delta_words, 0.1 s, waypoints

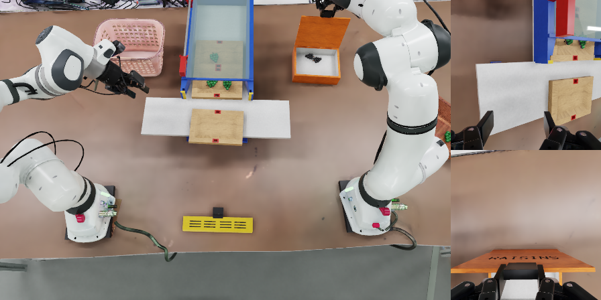R 400 1030 1013, 1 100 7, 100 -1 -8, 41. L -315 1000 627, 53 85 -2, 85 -53 -3, 66. Camera 1267, -1 93 38, 100 1 0

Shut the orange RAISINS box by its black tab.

R near 51 tipaway 0 close 40 L up 1 tipaway 0 open 1
